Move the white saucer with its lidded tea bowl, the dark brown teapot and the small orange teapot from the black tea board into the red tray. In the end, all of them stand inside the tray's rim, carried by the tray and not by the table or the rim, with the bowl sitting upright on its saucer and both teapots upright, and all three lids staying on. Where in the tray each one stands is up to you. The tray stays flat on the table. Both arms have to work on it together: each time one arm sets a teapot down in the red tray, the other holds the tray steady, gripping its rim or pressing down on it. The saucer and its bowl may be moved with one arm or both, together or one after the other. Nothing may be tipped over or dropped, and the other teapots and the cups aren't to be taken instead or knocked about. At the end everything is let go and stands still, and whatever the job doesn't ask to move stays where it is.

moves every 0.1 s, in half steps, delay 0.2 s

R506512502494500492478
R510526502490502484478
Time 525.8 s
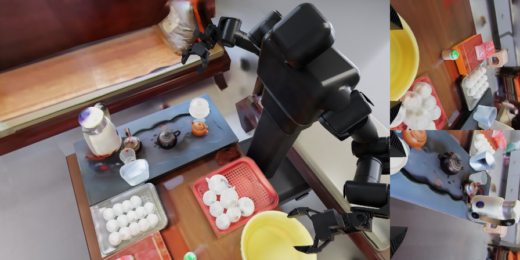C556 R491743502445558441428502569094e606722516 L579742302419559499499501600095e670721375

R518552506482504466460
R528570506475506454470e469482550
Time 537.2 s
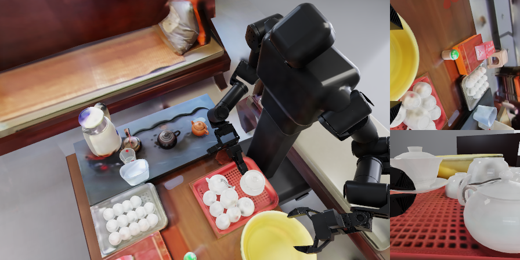C556 R564797380541536417483593532004e572737491 L579742302419559499499501600095e670721375

R522520484510500504497e488500502
R522522486506498504497
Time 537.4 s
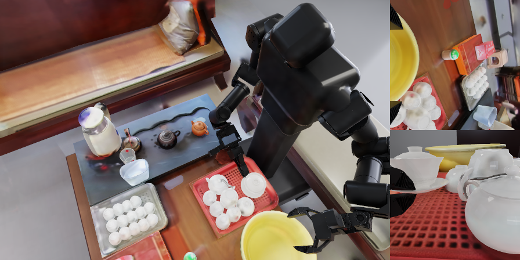C556 R566798378540541418482591537004e572737490 L579742302419559499499501600095e670721375

R526516484
R522506478
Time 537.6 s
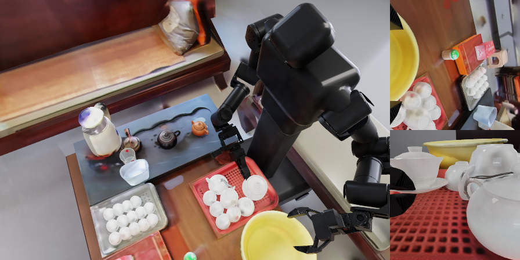C556 R568800377540544420480590539004e572738490 L579742302419559499499501600095e670721375

R522504476
R520504474e484500494
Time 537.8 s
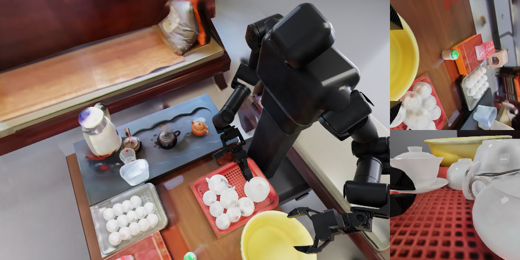C556 R570801375540544419480590539004e573738489 L579742302419559499499501600095e670721375

R518502472e478500494
R514506480
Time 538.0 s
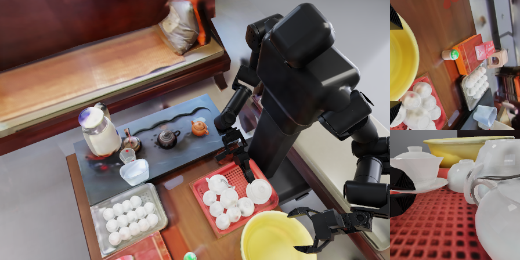C556 R572801371540543419481590539004e572738487 L579742302419559499499501600095e670721375

R512506482
R508510486498500498497
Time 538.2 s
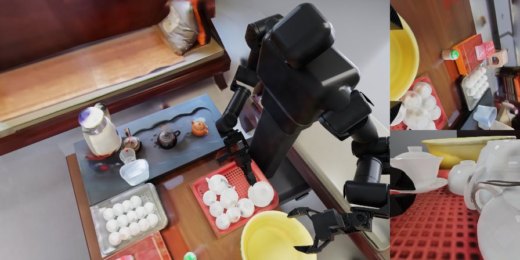C556 R573801369540544419480590539004e571738486 L579742302419559499499501600095e670721375

R504514492e476498498
R502514498e472498504
